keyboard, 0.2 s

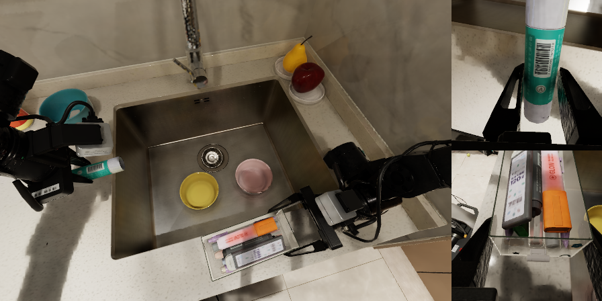R 105 402 58, -89 35 -29, -31 0 95, 70. L -251 333 145, 7 97 22, 34 18 -92, 27. Camera 429, 0 87 50, 100 0 0

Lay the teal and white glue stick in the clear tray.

R> x7 L> d57 r2 s17 k1 l1 x7
